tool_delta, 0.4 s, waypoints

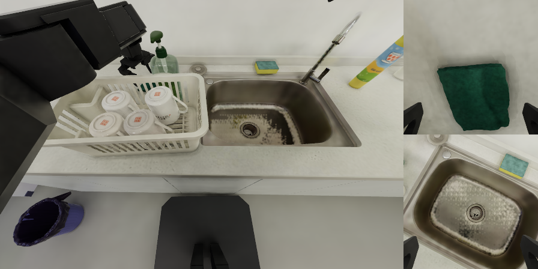R 276 66 346, -24 84 49, 89 0 45, 99. L -257 361 505, -3 100 1, 42 0 91, 100. Base. Camera 413, 0 86 51, 100 0 0

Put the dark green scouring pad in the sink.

R499496507505504497500 L489508527500497498499 B500500500
